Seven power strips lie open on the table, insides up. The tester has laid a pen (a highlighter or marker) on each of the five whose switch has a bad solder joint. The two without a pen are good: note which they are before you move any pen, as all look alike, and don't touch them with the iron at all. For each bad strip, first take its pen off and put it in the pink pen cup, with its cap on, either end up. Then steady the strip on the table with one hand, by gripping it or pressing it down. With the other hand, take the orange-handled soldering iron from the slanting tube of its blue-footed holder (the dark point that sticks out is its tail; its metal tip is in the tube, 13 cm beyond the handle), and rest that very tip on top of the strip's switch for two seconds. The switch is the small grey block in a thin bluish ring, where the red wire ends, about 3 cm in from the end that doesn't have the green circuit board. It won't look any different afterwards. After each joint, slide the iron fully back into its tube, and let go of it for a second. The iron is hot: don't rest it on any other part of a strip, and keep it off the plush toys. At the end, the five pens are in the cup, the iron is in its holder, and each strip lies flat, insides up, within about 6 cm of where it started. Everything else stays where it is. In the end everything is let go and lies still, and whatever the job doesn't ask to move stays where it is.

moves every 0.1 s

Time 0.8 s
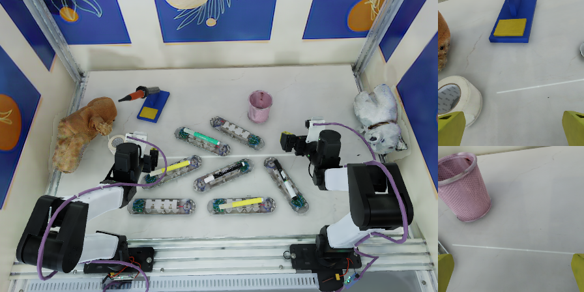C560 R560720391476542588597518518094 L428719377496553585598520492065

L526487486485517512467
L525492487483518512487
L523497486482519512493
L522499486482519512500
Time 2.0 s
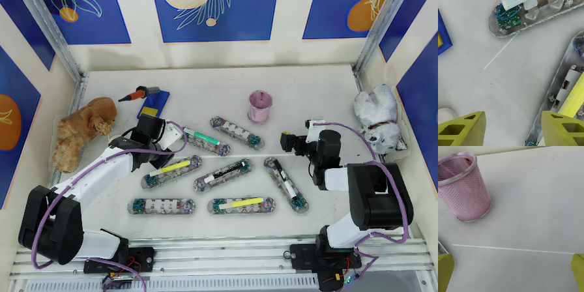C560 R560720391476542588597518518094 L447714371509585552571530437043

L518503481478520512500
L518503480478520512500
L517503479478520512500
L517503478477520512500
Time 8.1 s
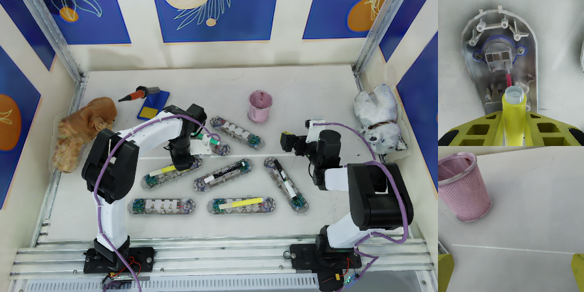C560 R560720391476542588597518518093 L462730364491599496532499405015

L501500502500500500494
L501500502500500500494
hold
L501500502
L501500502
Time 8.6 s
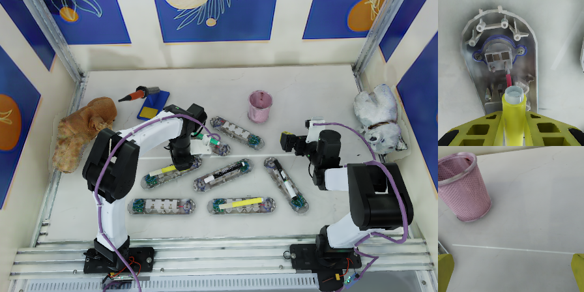C560 R560720391476542588597518518093 L462730364490599495532499405015

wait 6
L502491503504500498490
L503482505506500496490
L506468507511499492490
L510453510515499488490
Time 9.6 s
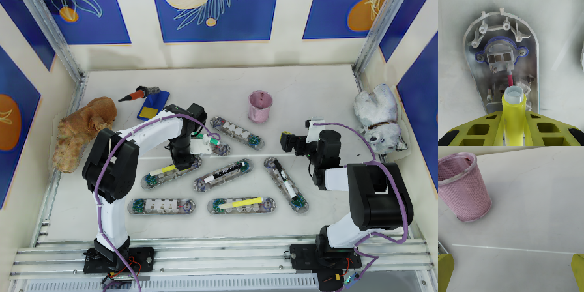C560 R560720391476542588597518518093 L462729364491599496532499405014

L516440515519498482490
L520434516520496478490
L524441520519494476490
L527447525518492475490
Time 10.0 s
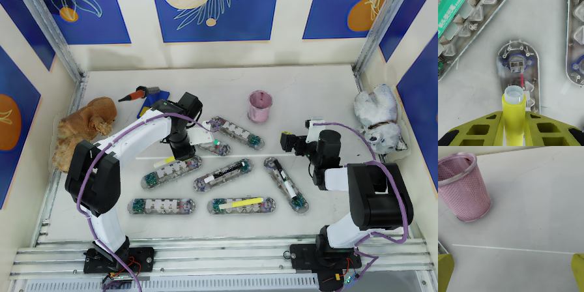C560 R560720391476542588597518518093 L467715368508599512534509406014

L530452529517491473490
L532451532517490471490
L532445535518490470490
L532440536518490469490
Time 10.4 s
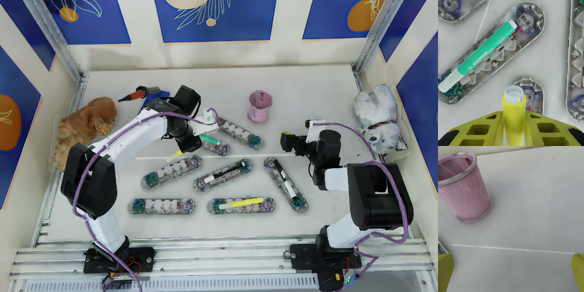C560 R560720391476542588597518518093 L474710374523595521542510410014

L531438537519490468490
L532435538520490468490
L532433537520490467490
L531432535520491467490
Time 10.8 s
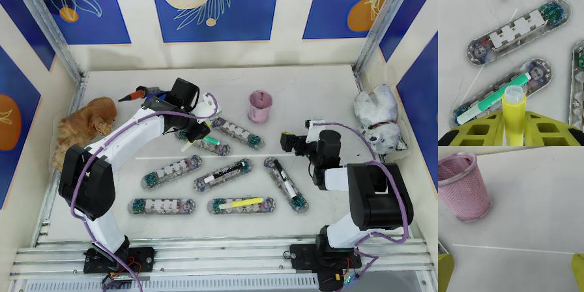C560 R560720391476542588597518518093 L484701384543583535554508416014

L528431534520491467490
L525431534520490468490
L524432531520490468490
L525432530519491467490
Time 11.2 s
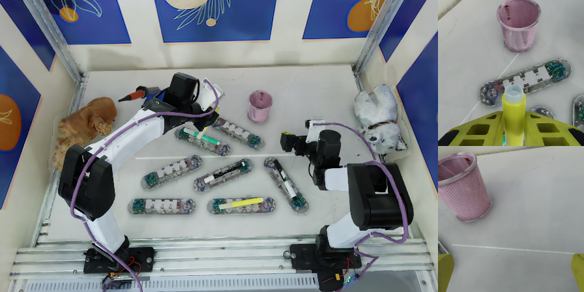C560 R560720391476542588597518518093 L491693393555568547562504421014

L524431528520491467490
L523430528520491467490
L524432528520492467490
L526435527520492468490
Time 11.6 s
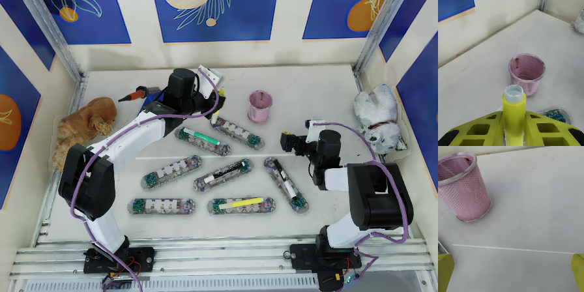C560 R560720391476542588597518518093 L497682401565546561569497428014

L526441525518492468490
L522446523517491469490
L522453525515491471490
L523458528514490474490
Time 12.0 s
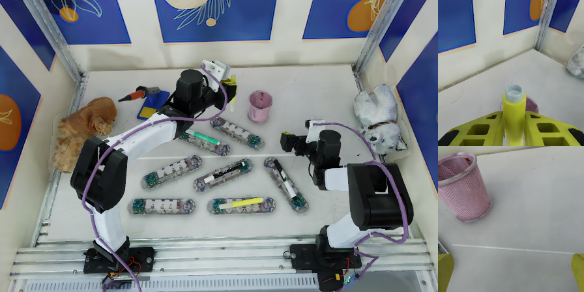C560 R560720391476542588597518518093 L507676409569524568572486432014

L526468528511492480490
L529471528509494485490
L524467523509495488490
L521467521509495490490
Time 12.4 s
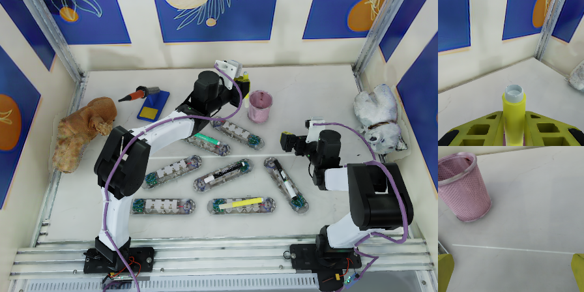C560 R560720391476542588597518518093 L517681416569519570573481434014

L519470519508496492490
L517473519507496493490
L511475514506497494490
L508476511505497495490
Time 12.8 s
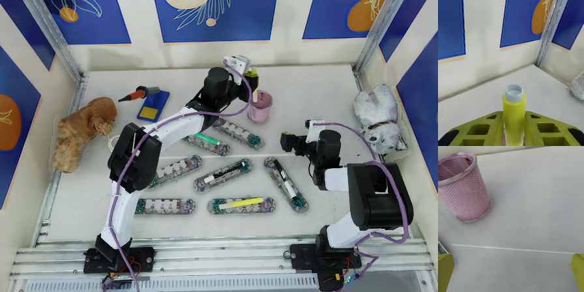C560 R560720391476542588597518518093 L523681421569516571573481434014

L507475510505497495490
L508474510506497494490
L508475508506498494490
L506476507505498495490
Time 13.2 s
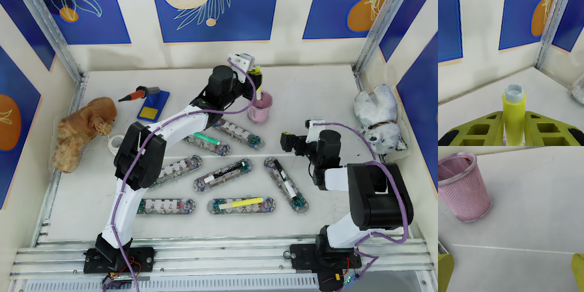C560 R560720391476542588597518518093 L527681423569515571572481434014

L506475507505498495490
L505474507506498494490
L506474506506498494490
L503476505505497495490
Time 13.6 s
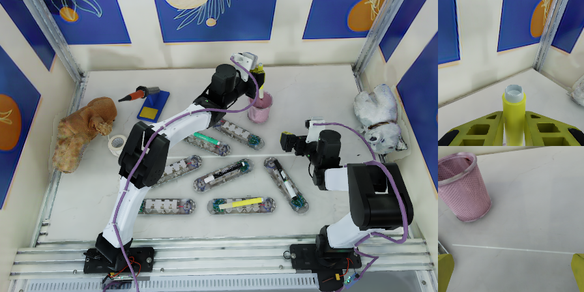C560 R560720391476542588597518518093 L529681425569514571572481433014

L501475503505497495490
L499473502505497495490
L498473503505497495490
L498472503505497495490
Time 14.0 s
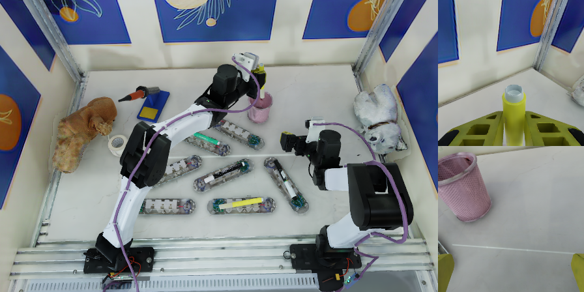C560 R560720391476542588597518518093 L530681425569514571572481433014

L498473503505497495490
L498476502505498495490
L498481500504499496490
L499483500504499496490
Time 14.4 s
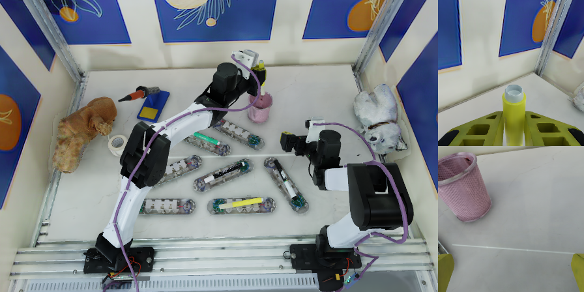C560 R560720391476542588597518518093 L529679426568512572573481435014

L499484499504500497490
L499486499503500497490
L499489498
L499491498
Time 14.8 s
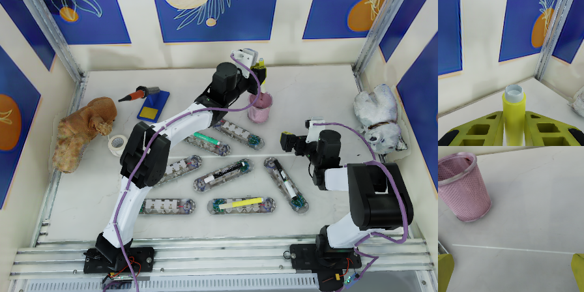C560 R560720391476542588597518518093 L529677426568509573573481435014

L499493498
L499494498
L499495498
L499495498
L499495498
L499496498
L499496498
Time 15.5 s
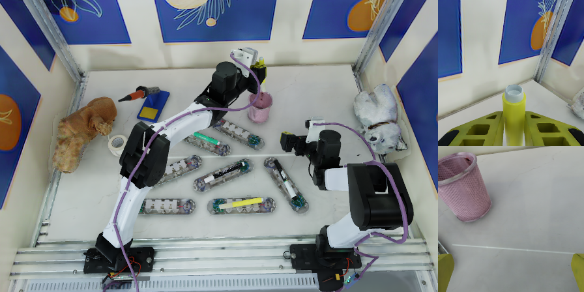C560 R560720391476542588597518518093 L529675426568508573573481434014

hold
L500503500
L500506500
L501507500
L500507500
L501506500
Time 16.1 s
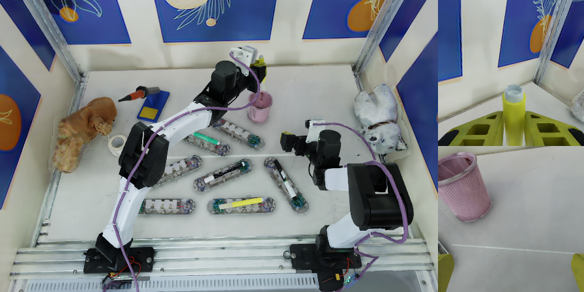C560 R560720391476542588597518518093 L529673426568507573573481434014

L501516501498500502490
L502525502497500503490
L503539503495500505490
L505550505493501506490
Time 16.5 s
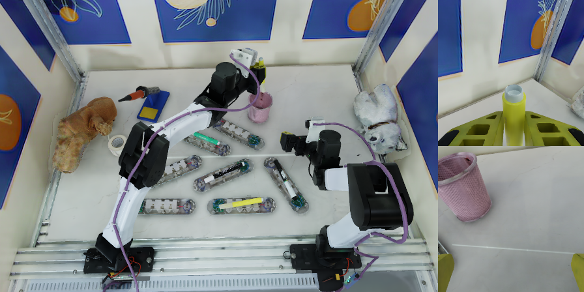C560 R560720391476542588597518518093 L529676425568509573573481435014

L505550505493501506490
L506563507492501507490
L506574507490500508490
L506573507490500508490
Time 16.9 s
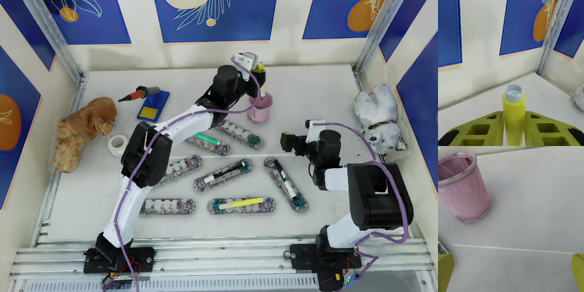C560 R560720391476542588597518518093 L530683426568513573574480435014

L505570506491500508490
L505563505492501507490
L504559504492501507490
L504555504493501506490
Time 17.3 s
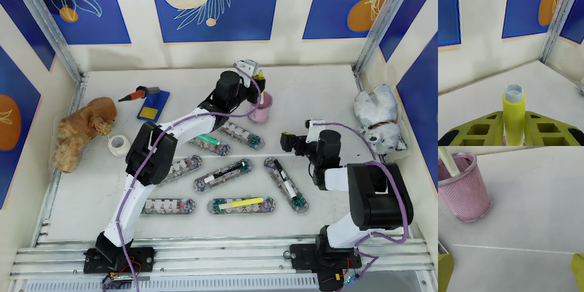C560 R560720391476542588597518518093 L530692427567518572574480436014

L503552503493500506490
L502549503494500506490
L502547503494500505490
L502547502494501505490
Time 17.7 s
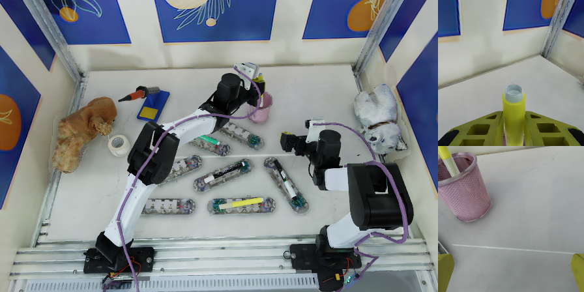C560 R560720391476542588597518518093 L530696427567520572574480436014

L502548502494501506490
L502545502494501505490
L502544502494500505490
L502543502494500505490
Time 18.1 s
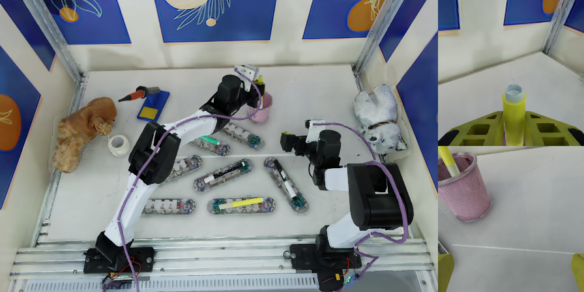C560 R560720391476542588597518518093 L530698427567522571575480437014

L501541502495500505490
L502540502495501505490
L502539502495501505514
L502538502495501504513
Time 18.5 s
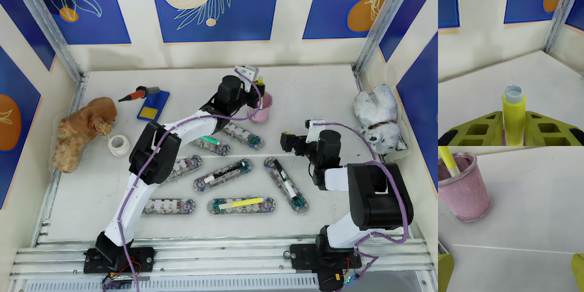C560 R560720391476542588597518518093 L531699427567522571575480437021

L501538502495500504510
L502537502495500504500
L501533502496500504500
L501521501497500503500
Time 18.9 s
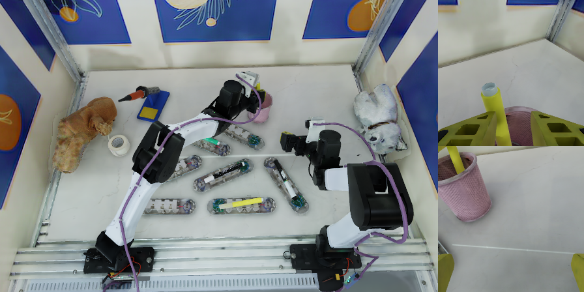C560 R560720391476542588597518518093 L531709428566528570575480438026

L501504501
L501494501
L501492501
L500494500
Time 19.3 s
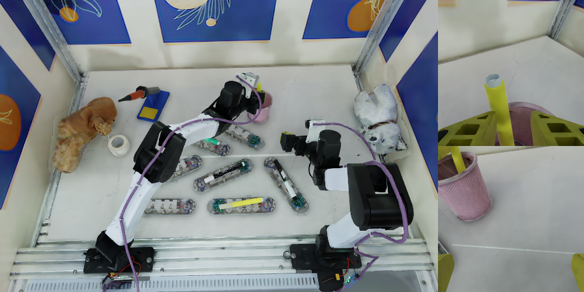C560 R560720391476542588597518518093 L531709428566528570575480438026

L500496500
L500497499
L500497500
L500496500
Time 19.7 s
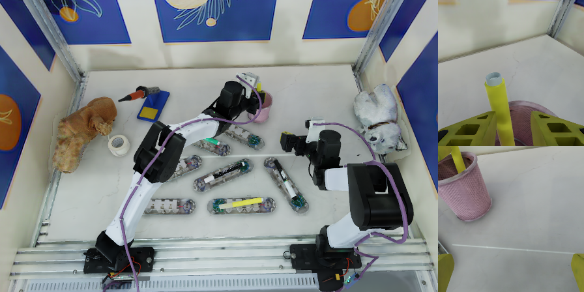C560 R560720391476542588597518518093 L531710428565529570576480438026

L500495500
L500495500
L500496500
L500495500
L500495500
L500496500
L500496500
L500496500
L500496500
L500496500
L500496500
L500496500
L500496500
L500496500
L500496500
L500497500
L500497500
L500488500502500498500
L500479500503500497500
L500460500508500494500
L500443500511501491500
L491448488509501494500
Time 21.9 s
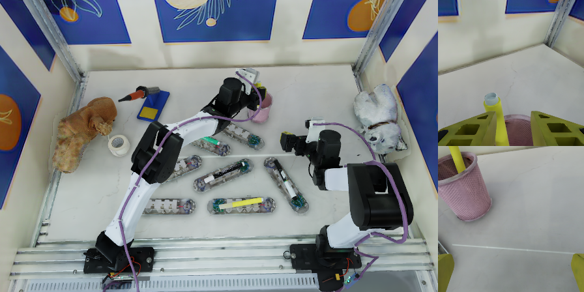C560 R560720391476542588597518518093 L531701428566523571575480437026

L481460477506501499500
L479480475502501502500
L473498479498501507534
L467513483494500512534
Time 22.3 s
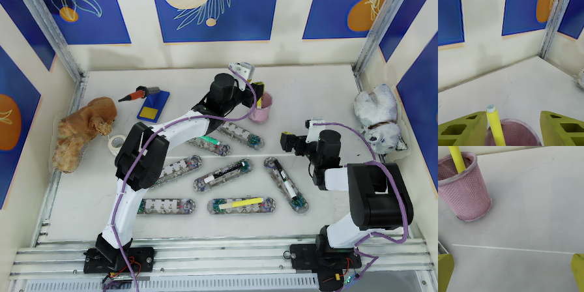C560 R560720391476542588597518518093 L526689421567520572574483435041

L464525484491499515519
L456525489489498518500
L450522494488497519500
L446522496488497520500
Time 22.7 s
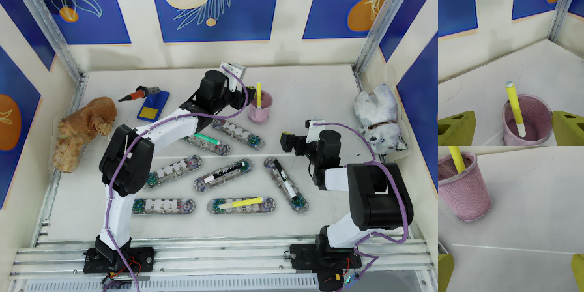C560 R560720391476542588597518518093 L514688418561533572578491438059

L445524493487497520500
L446527488486497520500
L446529485485498520500
L458530486487498517500
